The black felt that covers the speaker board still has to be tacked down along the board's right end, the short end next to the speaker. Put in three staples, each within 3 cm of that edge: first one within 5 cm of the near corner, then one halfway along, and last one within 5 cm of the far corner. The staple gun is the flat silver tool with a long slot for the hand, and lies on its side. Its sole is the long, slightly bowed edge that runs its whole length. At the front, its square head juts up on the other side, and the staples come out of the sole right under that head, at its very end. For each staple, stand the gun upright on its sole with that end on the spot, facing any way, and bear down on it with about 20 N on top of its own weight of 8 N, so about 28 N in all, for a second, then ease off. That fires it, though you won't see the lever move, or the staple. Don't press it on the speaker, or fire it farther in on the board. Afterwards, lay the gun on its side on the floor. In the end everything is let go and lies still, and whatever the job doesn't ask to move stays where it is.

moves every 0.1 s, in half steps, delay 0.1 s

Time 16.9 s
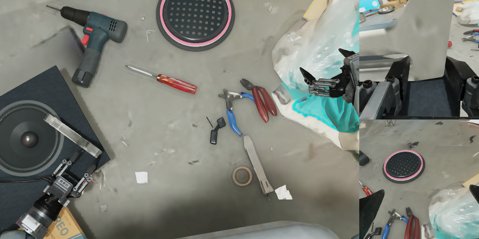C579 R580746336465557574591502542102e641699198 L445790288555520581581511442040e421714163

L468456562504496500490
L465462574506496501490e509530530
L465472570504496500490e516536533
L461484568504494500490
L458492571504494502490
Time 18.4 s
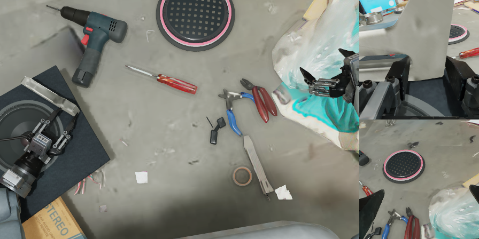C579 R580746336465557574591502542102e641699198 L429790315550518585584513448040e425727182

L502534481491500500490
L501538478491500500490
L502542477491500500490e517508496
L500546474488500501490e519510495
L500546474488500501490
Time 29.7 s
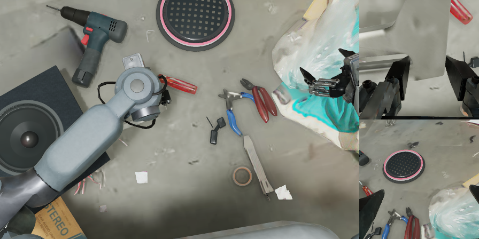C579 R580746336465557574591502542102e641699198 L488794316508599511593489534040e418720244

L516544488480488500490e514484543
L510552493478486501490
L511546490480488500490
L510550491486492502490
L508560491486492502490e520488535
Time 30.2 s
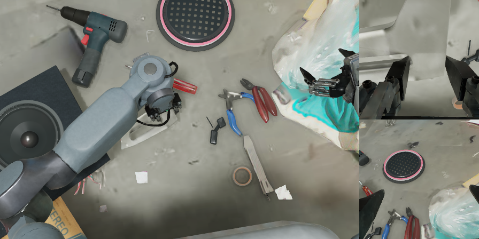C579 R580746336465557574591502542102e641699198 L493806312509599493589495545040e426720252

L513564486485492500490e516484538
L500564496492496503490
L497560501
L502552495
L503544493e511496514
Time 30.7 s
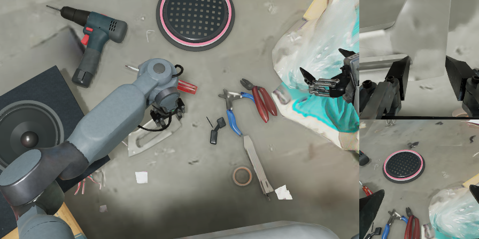C579 R580746336465557574591502542102e641699198 L496822310510599486587499550040e431720257

L501526498e505488519
L497518503
L499516506
L501518503
L500516500
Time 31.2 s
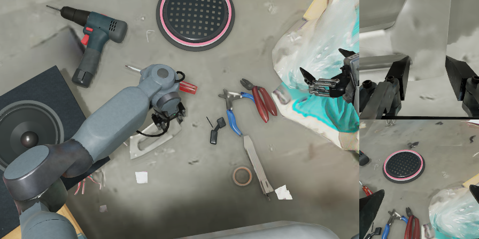C579 R580746336465557574591502542102e641699198 L496829309510599486587499550040e433720259

L500514500e505494513
L502512501e504492515
L500508504
L499506506
L500508504
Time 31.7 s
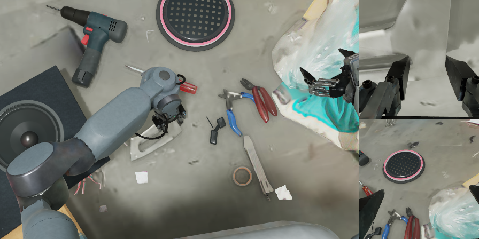C579 R580746336465557574591502542102e641699198 L496832308509598485587499550040e434719260

L501504503
hold
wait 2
L501502503498502499520
L501500503498500499520
L499500502500498500519
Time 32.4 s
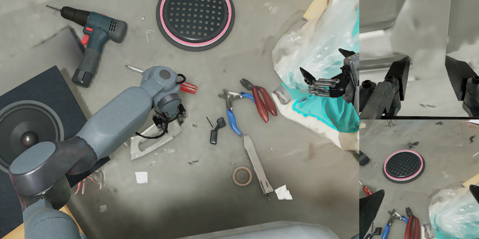C579 R580746336465557574591502542102e641699198 L497833309510598485587499549047e435719261

L496502498500500500507
L497502497
L495502496
L495502496
L495502496
L495494498
L496488498
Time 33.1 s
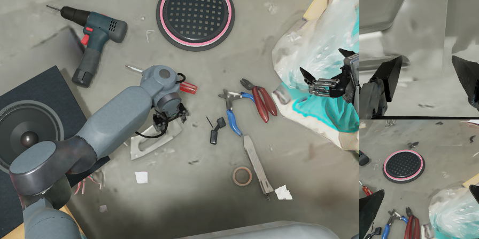C579 R580746336465557574591502542102e641699198 L497833309510598485587499549059e435719261

L497470503
L496454509
L496436514
L499426513
L501422513
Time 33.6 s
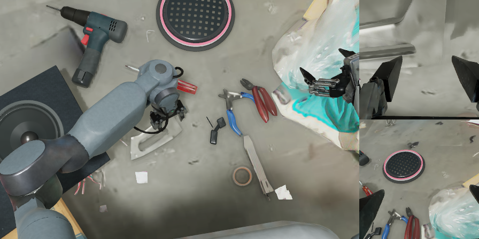C579 R580746336465557574591502542102e641699198 L495823310509598484587500549059e430716261

L500422511
L500440509e477470514
L501458507e482472516
L497482503
L496496500
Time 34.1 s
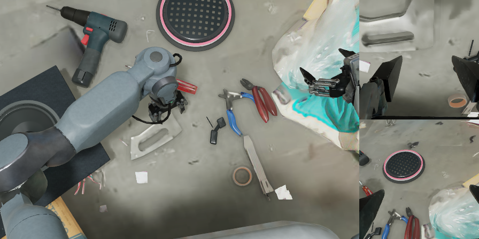C579 R580746336465557574591502542102e641699198 L495809312510598485587498549059e425711263

hold
hold
hold
hold
hold
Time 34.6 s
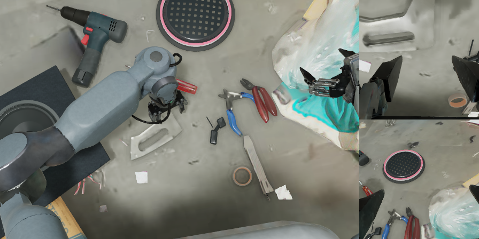C579 R580746336465557574591502542102e641699198 L495808312510598485587499549059e425710264

hold
hold
hold
hold
hold
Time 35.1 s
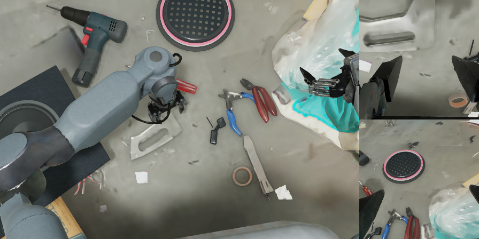C579 R580746336465557574591502542102e641699198 L495808312510598485587499549059e425710264

hold
hold
hold
hold
hold
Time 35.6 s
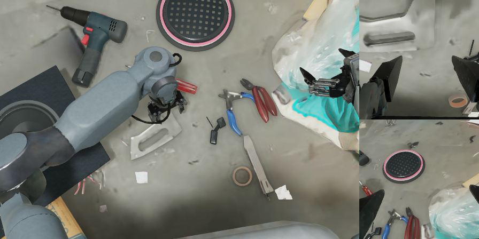C579 R580746336465557574591502542102e641699198 L495808312510598485587499549059e425710264

done
